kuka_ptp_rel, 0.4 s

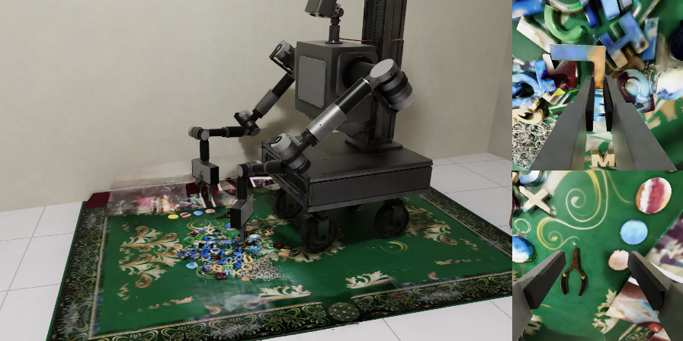R joints 127 -73 -122 -75 32 99 5, 460 -283 113, 0 0 -100, 35 -94 0, 54. L joints -138 -95 8 64 127 71 -40, 390 38 49, -1 -1 -100, -63 -77 1, 6. Camera 904 1614 945, -32 -88 -34, -94 34 0

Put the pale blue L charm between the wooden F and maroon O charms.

R: GRIP(53.8)
L: PTP_REL {A1 0.17, A2 0.08, A3 -0.23, A4 0.69, A5 -0.75, A6 0.66, A7 -0.75}
L: GRIP(2.7)
